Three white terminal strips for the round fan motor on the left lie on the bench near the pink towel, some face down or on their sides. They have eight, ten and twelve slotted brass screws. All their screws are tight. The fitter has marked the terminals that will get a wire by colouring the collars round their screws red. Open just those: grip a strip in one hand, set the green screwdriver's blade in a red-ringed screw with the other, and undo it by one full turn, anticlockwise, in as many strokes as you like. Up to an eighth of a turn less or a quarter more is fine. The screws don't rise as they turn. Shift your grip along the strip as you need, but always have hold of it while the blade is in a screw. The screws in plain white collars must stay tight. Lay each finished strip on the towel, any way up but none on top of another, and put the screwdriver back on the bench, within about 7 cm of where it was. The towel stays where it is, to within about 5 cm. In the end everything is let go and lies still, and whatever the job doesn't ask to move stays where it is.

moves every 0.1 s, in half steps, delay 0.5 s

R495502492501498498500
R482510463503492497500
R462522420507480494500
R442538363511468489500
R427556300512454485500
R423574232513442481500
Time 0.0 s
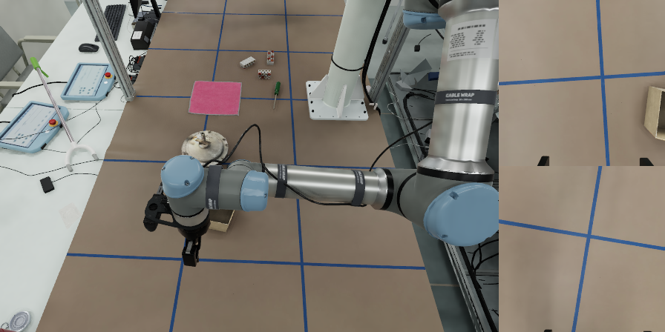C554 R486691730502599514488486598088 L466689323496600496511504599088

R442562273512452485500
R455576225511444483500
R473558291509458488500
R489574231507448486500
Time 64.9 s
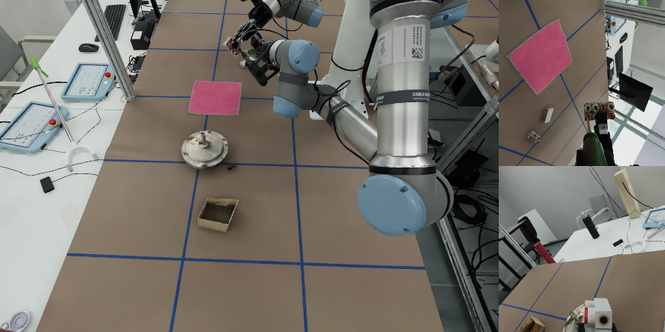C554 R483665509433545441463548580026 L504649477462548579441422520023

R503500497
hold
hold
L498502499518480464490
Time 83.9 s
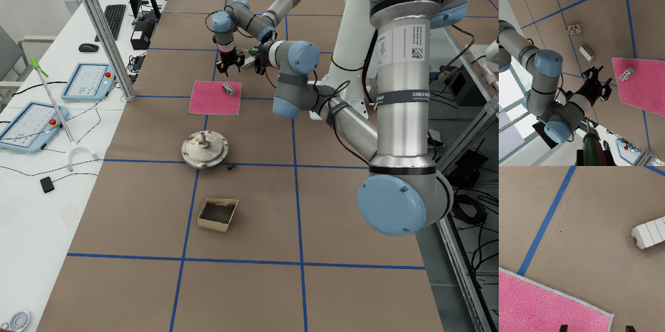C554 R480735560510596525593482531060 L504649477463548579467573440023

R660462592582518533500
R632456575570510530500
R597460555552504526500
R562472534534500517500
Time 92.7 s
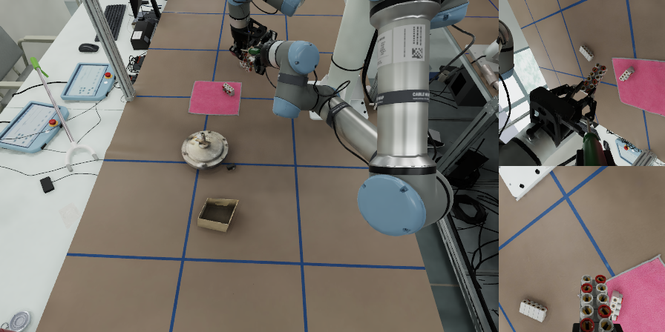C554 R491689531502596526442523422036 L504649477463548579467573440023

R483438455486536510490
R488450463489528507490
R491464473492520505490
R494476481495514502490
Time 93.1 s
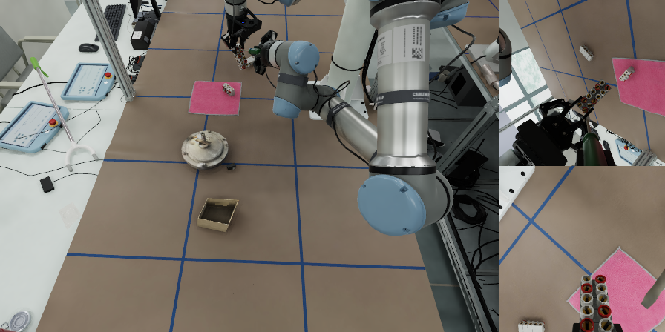C554 R487677522500599517421510439036 L504649477463548579467573440023

R498484489496508500490
R498490493
R500494496
R500496496
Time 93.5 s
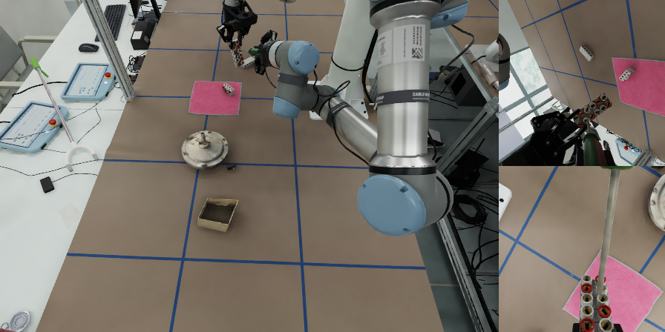C554 R485670517498599511412504453036 L504649477463548579467573440023

R500496496
R500498496
hold
hold
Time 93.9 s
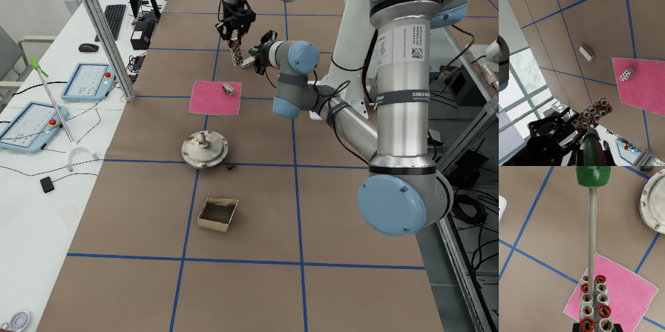C554 R485668516498600510410502456036 L504649477463548579467573440023

hold
hold
hold
R503502497 L500500500488516526490
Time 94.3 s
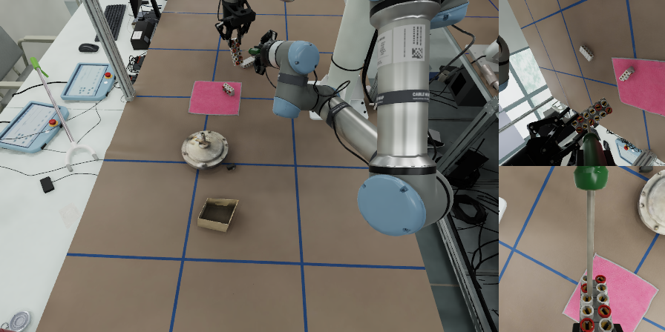C554 R485667515498600509410502457036 L504649477463548579467573440023

R505504493 L500500500477530549490
R505504491 L500500500473534556490
R507504488 L501502498467542571490
R507506486 L501502498463546576490
R507504488 L501502498463544576490
R507504488 L501500498462546578490
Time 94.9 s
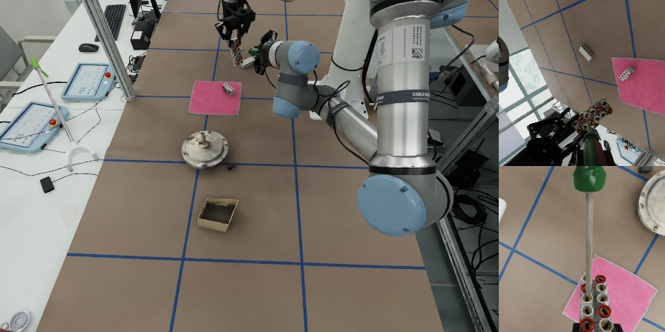C554 R485667515498600509410502457036 L504649477463548579464572440023

R509504488 L500500500465546577490
R509504488 L500500500466544575490
R508504490 L500500500471538562490
R505504491 L500500500479526544490
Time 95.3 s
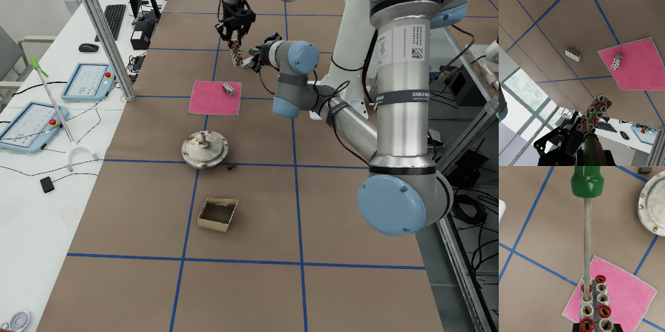C554 R485667514498600509410502457036 L504649477463548579437550440023

R505504491 L500502500488516526490
R505504491 L500502500493508512490
R505504491 L500502500498504506490
R507504492
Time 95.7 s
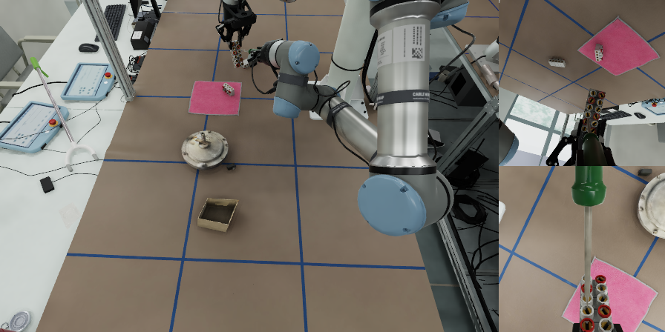C554 R485668513498600509410502457036 L504649477463548579416518449023

R507504492
R507504492
R505504491
R505504491
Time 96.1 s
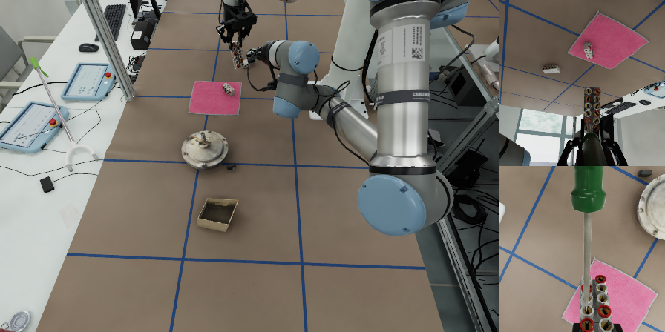C554 R486668512498600509410502457036 L504649477463548579410502456023

R505504491
R505504491
R505504493
R504502495
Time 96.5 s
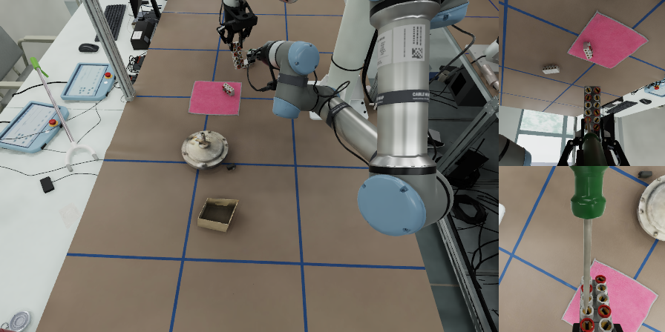C554 R486668511498600509410502457036 L504649477463548580410501457023

R505502498
R505502498
R505502498
R503500499
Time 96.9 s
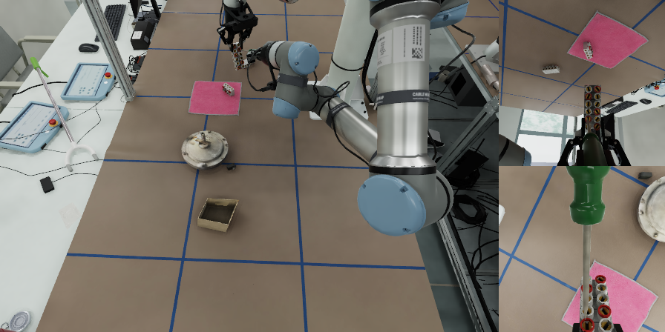C554 R487669510498600509410502457036 L504650477463548580410501457023

hold
hold
hold
R501498498
R501498496
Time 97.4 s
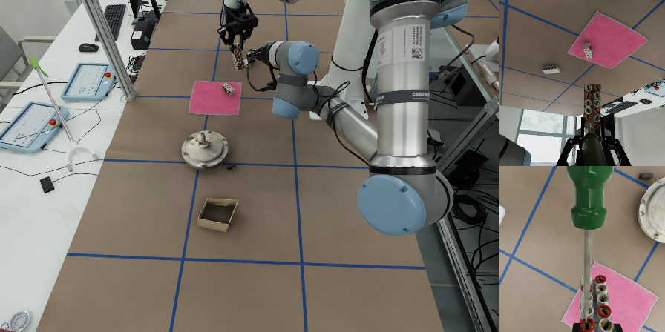C554 R487669510498600509410502457036 L504650477463548580410502457023

R501498496
R501498496
R502498494
R502498494
R502498494
R504498495
R504498495
R504498495
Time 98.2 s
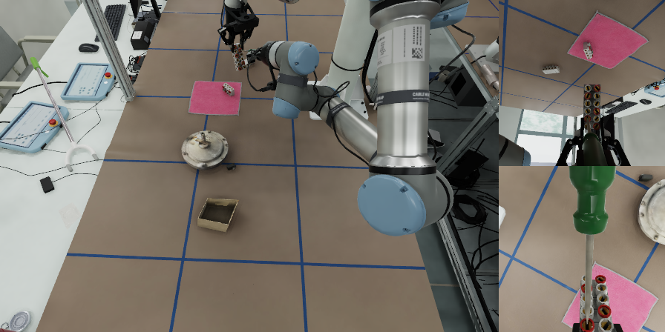C554 R487668509498600509410502457036 L504650477463548579410502457023

R502498494
R502498494
hold
hold
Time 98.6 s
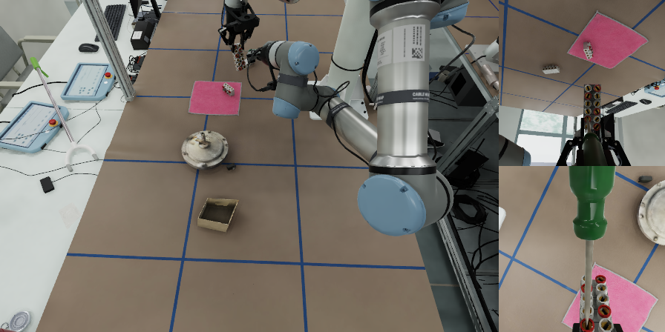C554 R488668508498600509410502457036 L504650477463548579410502457023

hold
hold
hold
L500500500515478465490
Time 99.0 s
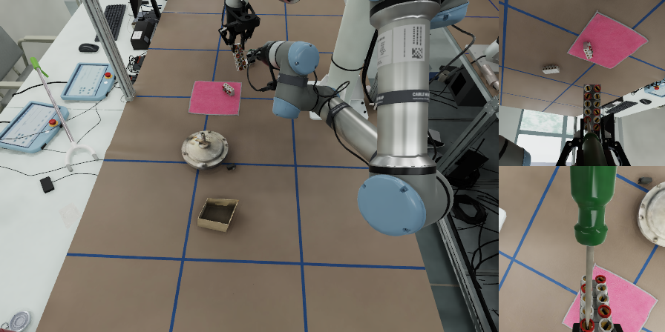C554 R488668508498600509410502457036 L504650477463548579410502457023

L500500500533458429490
L500500500547438396490
R498500499 L500500500558424374490
L500500500564416362490
L500500500567414356490
L500500500568412352490
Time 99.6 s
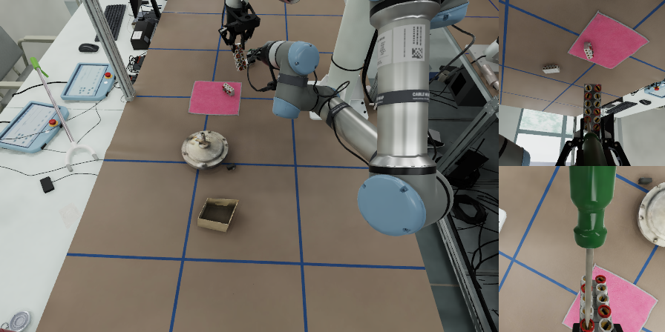C554 R488668507498600509410502457036 L504649477463548579411506455023

L500502500571410349490
L500502500572408348490
L500502500573406344490
L500502500575404340490
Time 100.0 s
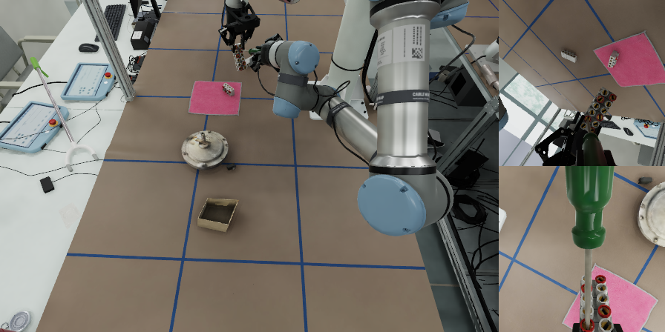C554 R488668507498600509410502457036 L504649477463548579441554440023

L500502500576402336490
L500502500577400333490
L502502501579398329490
L500502500580396327490
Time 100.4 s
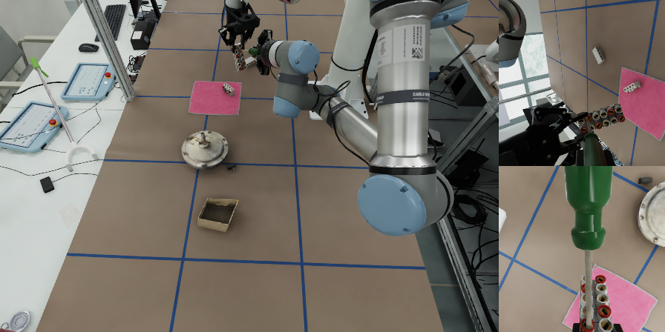C554 R488668507498600509410502457036 L504649477463548579502586449023

L500502500581394323490
L502502501582392319490
L502502501586390316490
L502502501587388313490
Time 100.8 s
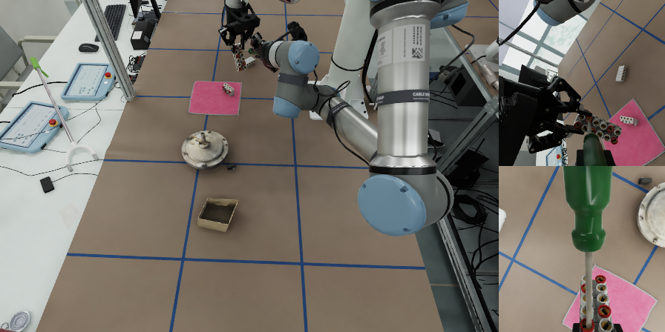C554 R488668507498600509410502457036 L504649477463548580561577482023

L502500501588386309490
L502500501591384308490
L502500501592382304490
L502500501594380300490
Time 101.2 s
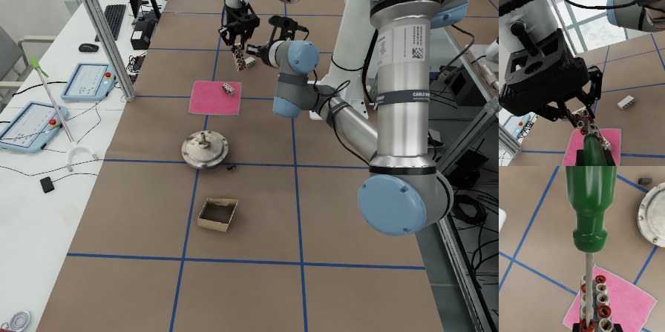C554 R488668507498600509410502457036 L504649477463548579592531524023

L502500501595378296490
L500502500597376293490
L500502500598374289490
L500502500599372285490
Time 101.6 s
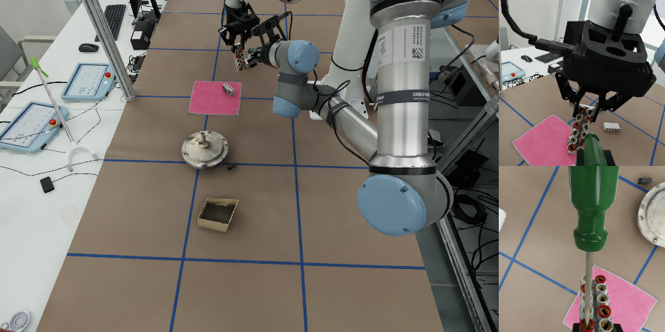C554 R488668507498600509410502457036 L504649477463548579578470555023

L500502500602370284490
L500502500603368280490
L500502500605364277490
L500502500606362273490
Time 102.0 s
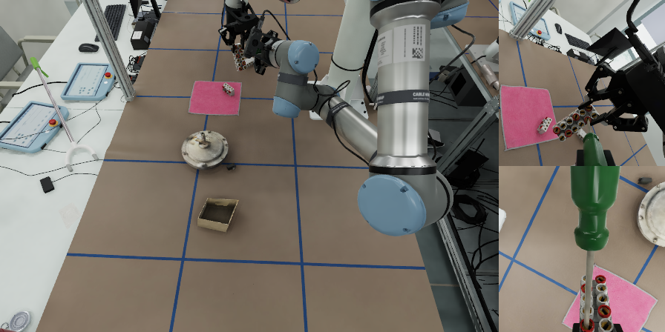C554 R488668507498600509410502457036 L504649477463548579527424559023

L500502500608360269490
L500502500609358265490
L500502500610358263490
L500502500613356260490
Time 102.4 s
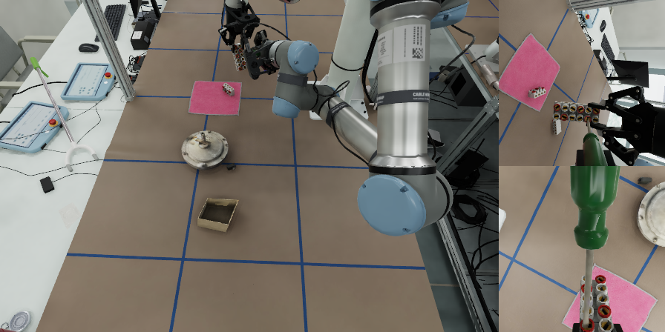C554 R488668507498600509410502457036 L504649477463548579463414535023

L500502500614354257490
L500502500598372289490
L500502500584392322490
L500502500568412352490
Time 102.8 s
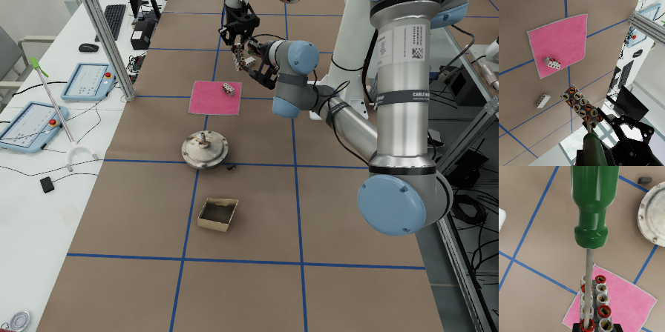C554 R488668507498600509410502457036 L504649477463548579417445494023

L500502500553430385490
L502502501537450418490
L502502501523468449490
L502502501512484473490
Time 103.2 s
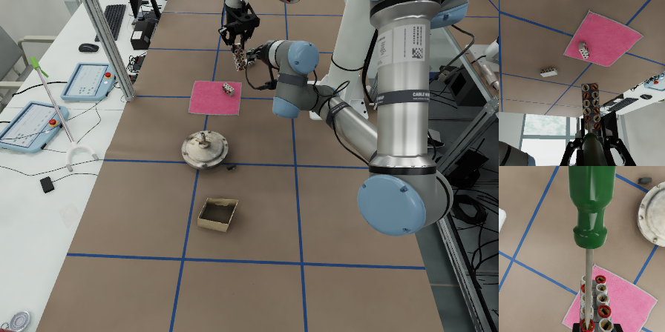C554 R488668507498600509410502457036 L504649477463548579410502456023

L500502500506492485490
L500502500503496493490
hold
hold
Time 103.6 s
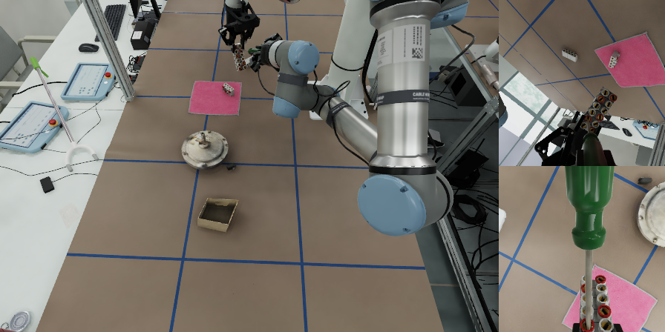C554 R488668507498600509410502457036 L504649477463548579439552440023

hold
hold
hold
R498504506 L500502500495508513490
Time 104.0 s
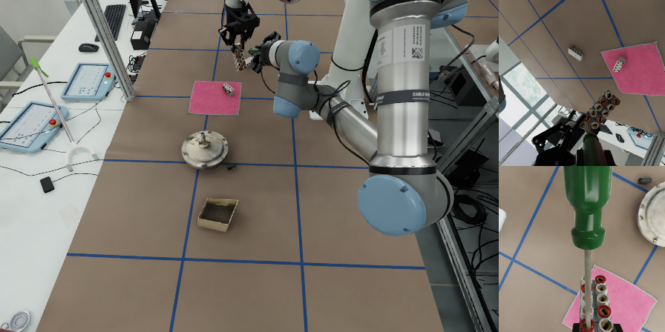C554 R488668507498600509410502457036 L504649477463548579447559439023

R497506509 L500502500489514524490
R495508513 L500500500487518529490
R494510515 L500500500486520533490
R493508514 L500500500485520535490
R493508512 L500500500485522535490
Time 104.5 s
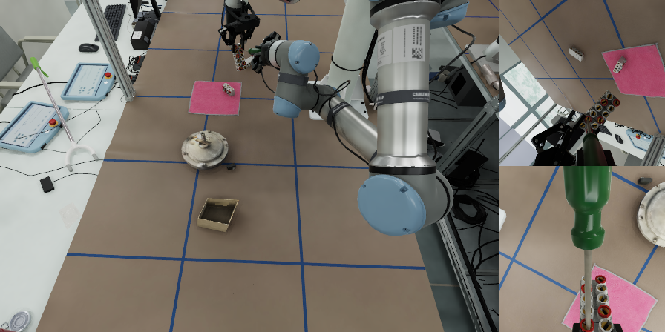C554 R488668507498600509410502457036 L504649477463548579448560439023

R494506511 L500498500471538562490
R495504507 L500500500458554589490
R498504506 L500498500447568615490
R500504504 L500498500438578631490
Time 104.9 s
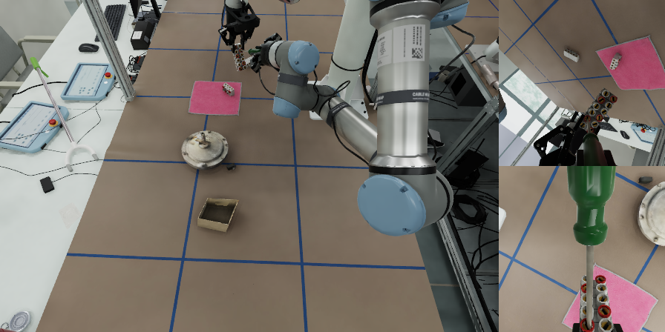C554 R488668508498600509410502456036 L504650477463548579438551440023

R503506503 L500498500435584640490
R505506504 L500498500433588644490
R507506503 L500498500432590648490
R508506501 L502498501431592651490
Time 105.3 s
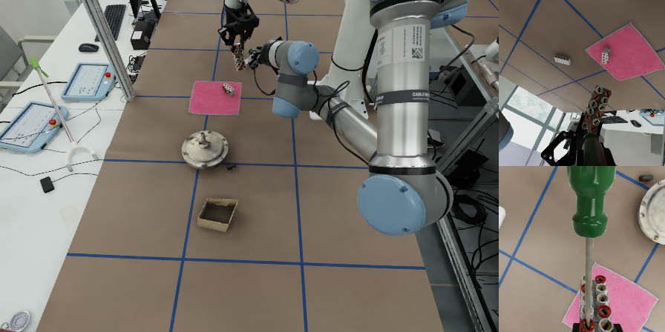C554 R488669509498600509410502457036 L504650477463548579420527446023

R511506500 L500498500429594655490
R511506500 L500498500429594657490
R511506500 L500498500425596660490
R511508500 L500498500424598664490
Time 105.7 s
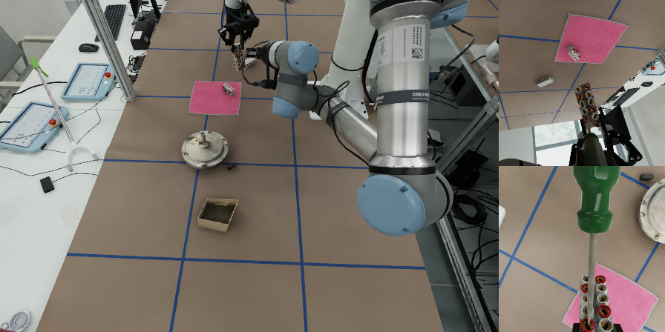C554 R488669510498600509410502457036 L504650477463548579408469476023

R511508500 L500498500423600666490
R511508500 L500498500422602669490
R511506500 L500496500420604673490
R509506499 L500496500418606674490
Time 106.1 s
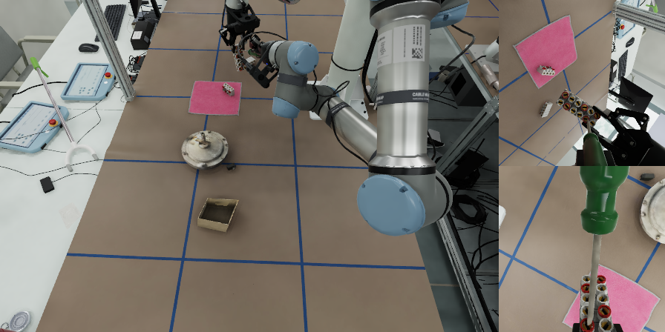C554 R488670510498600509410502457036 L504650477463548579439423518023

R508506501 L500496500416608678490
R508506501 L500496500415610682490
R508506501 L501496498414612686490
R508506501 L501496498413614687490
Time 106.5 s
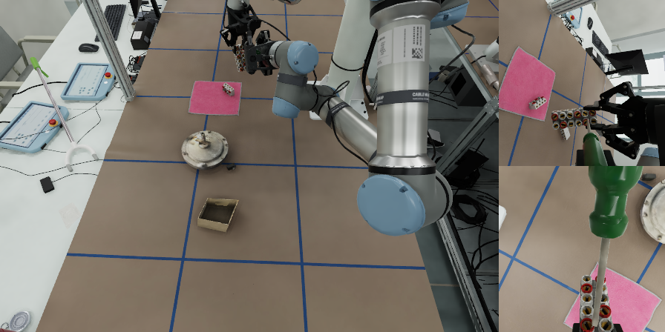C554 R489670510498600509410502457036 L504650477463548579499414551023

R509506499 L501498498412616691490
R509506499 L501498498410618695490
R509506499 L501498498409620699490
R508506501 L500498500408620700490
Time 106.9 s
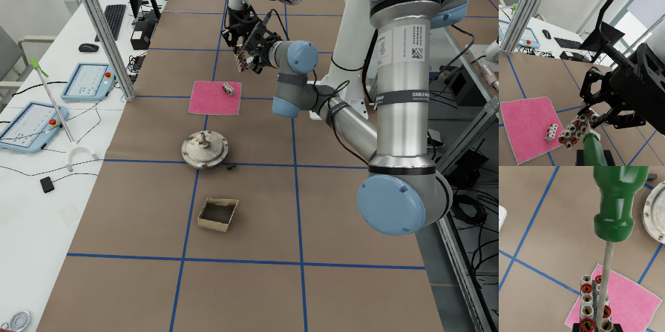C554 R490671510498600509410502457036 L504649477463548579559446560023

R508506501 L500498500405622704490
R508506501 L500498500403624707490
R508506501 L502498501403626709490
R509504499 L502498501401628713490
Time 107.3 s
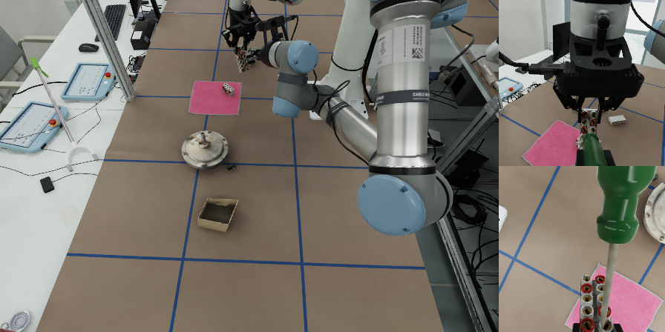C554 R491671510498600509410502457036 L504649477463548579592504540023

R506504500 L502498501400630717490
R506504500 L502498501397632720490
R504502500 L502498501396634722490
R504502500 L502498501394636725490
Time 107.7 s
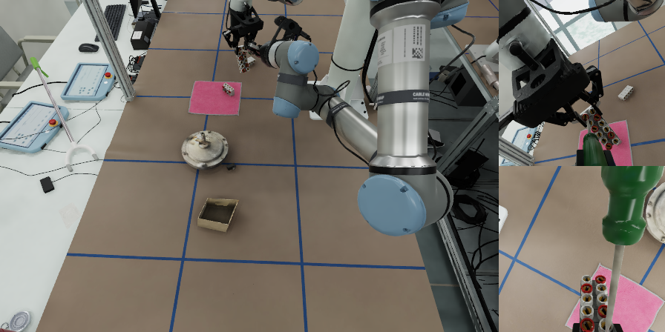C554 R491672510498600509410502457036 L504649477463548579580560501023

L502498501394638727490
L502498501392640731490
L502498501391642735490
L500498500390644737490
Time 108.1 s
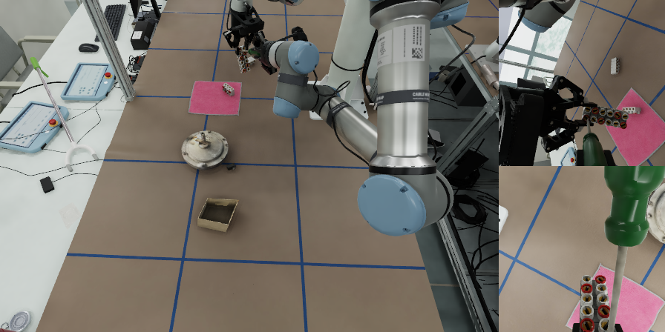C554 R492672510498600509410502457036 L504650477463548579530587461023

L500498500387646740490
L500498500386648743490
L498498499402628711490
L498498499416608678490
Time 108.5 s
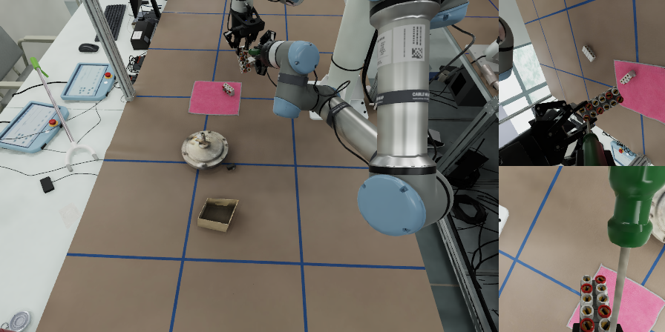C554 R492672510498600509410502457036 L504650477463548579466572440023

L498498499432588648490
L498498499447568615490
L500498500463550582490
L500498500477530551490
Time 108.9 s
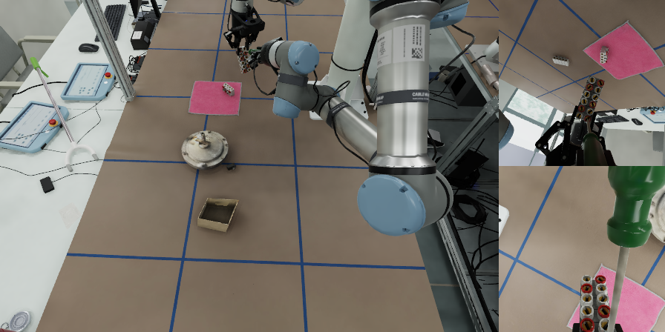C554 R492672510498600509410502457036 L504650477463548579418523448023

L500498500488516527490
L500498500495508513490
L500498500497504507490
hold
